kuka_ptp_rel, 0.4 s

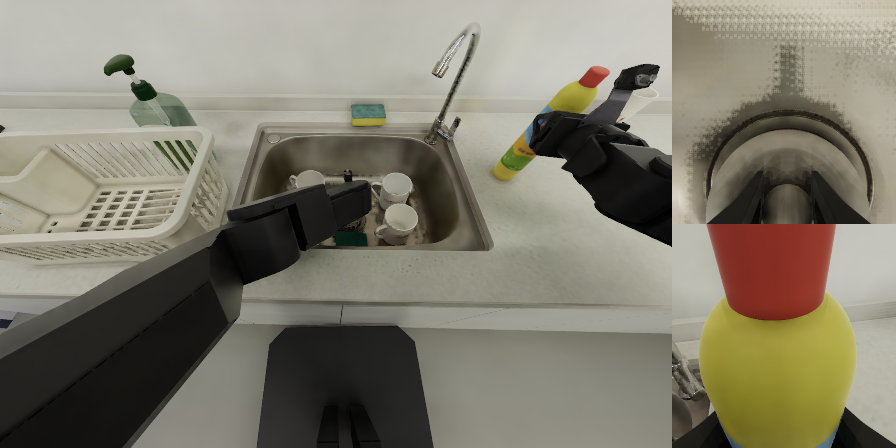R joints -34 68 52 -114 -76 -52 4, 602 -410 150, 95 -19 -24, -20 -98 -1, 47. L joints 48 9 -77 35 78 49 -38, 629 -27 -200, 28 4 -96, 12 -99 0, 28. Torso joints 78. Base. Camera 220 24 413, 51 -1 -86, -2 -100 0

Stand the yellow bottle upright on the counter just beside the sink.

R: PTP_REL {A1 0.07, A2 -0.24, A3 -0.22, A4 0.06, A5 0.48, A6 -0.42, A7 -0.42}
R: GRIP(43.4)
L: PTP_REL {A1 0.01, A2 0.00, A3 0.00, A4 -0.06, A5 0.00, A6 -0.04, A7 0.00}
L: GRIP(0.0)
SET_base({forward 0.0, left 0.0, turn_left -0.20})
